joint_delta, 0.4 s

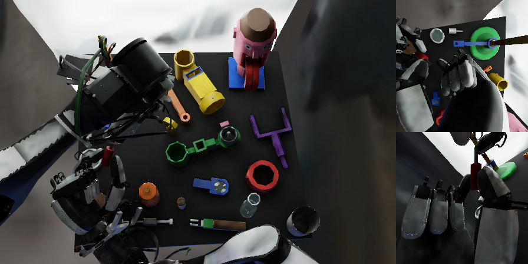R joints -43 -136 94 -152 -73 -43, 402 161 110, 92 -36 -19, -39 -89 -22, 14, tips 43 86 59, 44 47 64, 24 70 -1, 38 69 -17, 50 68 -32. L joints -3 -89 86 21 81 64, 436 144 150, -59 42 -69, 71 -13 -69, 22, tips 23 -91 74, 22 -41 76, 20 -72 15, 37 -71 4, 53 -69 -8. Camera 150 -3 854, 37 -2 -93, -3 -100 0

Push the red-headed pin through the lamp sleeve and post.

R500500500500500500486t500500500i500500500 L482469540495510512511t500499500i500501500
